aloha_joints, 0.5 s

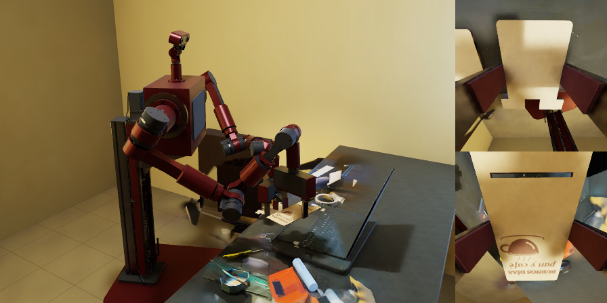R joints 147 -98 -78 -88 -23 137 -64, 532 -313 181, 9 -2 -100, 71 -70 8, 87. L joints -122 -124 154 -61 -16 104 -44, 444 -70 42, 0 1 -100, -46 -89 -1, 64. Torso joints 545. Base. Camera 474 -1605 867, -13 93 -34, 99 14 0
[-2.127, -2.158, 2.688, -1.071, -0.279, 1.817, -0.773, 0.70, 2.564, -1.709, -1.367, -1.538, -0.397, 2.389, -1.112, 0.95, 0.545, 0.000, 0.000, 0.000]

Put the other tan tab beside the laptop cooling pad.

[-2.057, -2.190, 2.631, -1.027, -0.149, 1.782, -0.708, 0.26, 2.564, -1.709, -1.367, -1.538, -0.397, 2.389, -1.112, 0.50, 0.545, 0.000, 0.000, 0.000]
